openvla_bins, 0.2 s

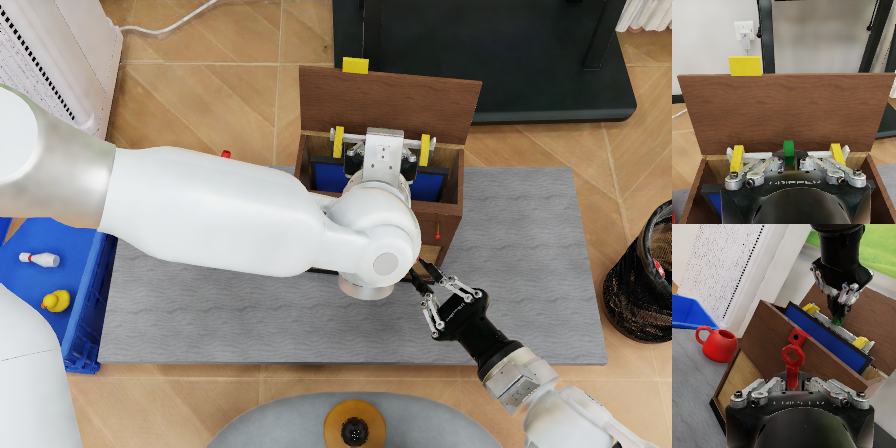R 111 55 859, -53 -65 54, 68 -71 -18, 14. L 67 -121 860, 10 -47 88, 99 10 -6, 12. Camera 1233, 0 -43 -90

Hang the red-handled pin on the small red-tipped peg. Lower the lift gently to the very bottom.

134 127 132 112 120 146 0 128 135 143 128 128 128 0
